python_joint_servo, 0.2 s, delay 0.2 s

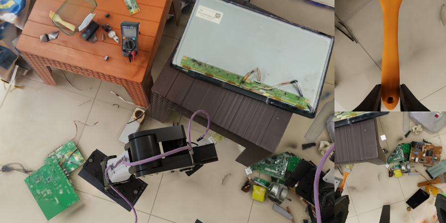R joints -13 74 90 -80 -6 -11, 271 -244 276, 45 0 -89, -1 -100 -1, 90. L joints -44 115 32 2 -5 -24, 197 32 -120, 17 -4 -98, -33 -94 -2, 19. Camera 53 29 1021, 21 14 -97, 56 -83 0
right.servo_j([-0.227, 1.298, 1.571, -1.393, -0.104, -0.189])
right.gripper.move(0.090)
left.servo_j([-0.765, 2.004, 0.558, 0.029, -0.088, -0.414])
left.gripper.move(0.019)

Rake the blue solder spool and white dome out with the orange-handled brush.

left.servo_j([-0.761, 2.009, 0.539, 0.070, -0.089, -0.437])
left.gripper.move(0.015)
